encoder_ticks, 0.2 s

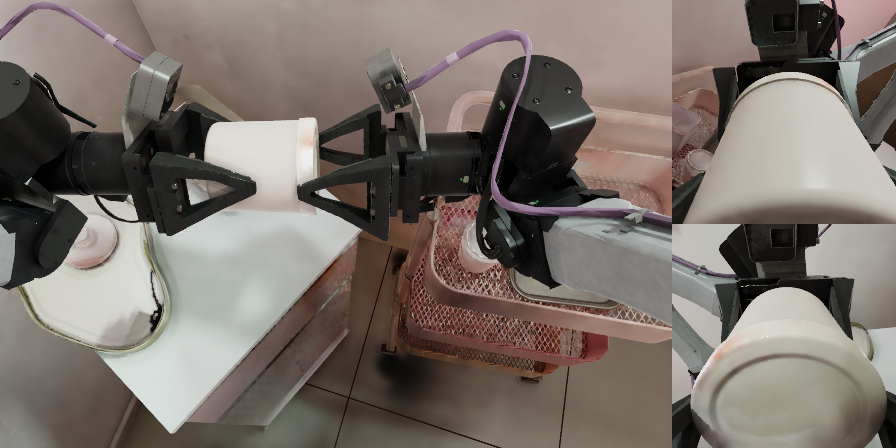R joints 23 98 46 47 -68 28, 300 -15 232, -2 100 -3, 84 0 -55, 87. L joints -17 96 42 54 72 -31, 302 48 235, 1 -100 -1, -85 -1 53, 79. Camera 83 -38 607, 40 1 -92, 2 -100 -1
2306,3166,2572,2581,1270,2369,87,1850,3143,2522,2659,2867,1695,79

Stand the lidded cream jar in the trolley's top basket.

2332,3181,2580,2600,1296,2381,72,1850,3143,2521,2659,2873,1696,62
